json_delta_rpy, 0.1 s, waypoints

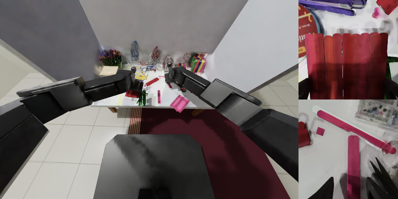R 687 -129 28, 42 12 -90, 29 -96 0, 40. L 568 128 75, 28 -5 -96, -18 -98 0, 92. Base. Camera 219 26 528, 51 0 -86, 0 -100 0

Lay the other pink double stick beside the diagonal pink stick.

{"right": {"position": {"x": 2.0, "y": -4.0, "z": -4.0}, "rotation": {"roll": 0.0, "pitch": -0.2, "yaw": 0.0}}, "left": {"position": {"x": 0.2, "y": -0.1, "z": 0.3}, "rotation": {"roll": -0.3, "pitch": -0.1, "yaw": 0.2}, "grip": 0.86}}
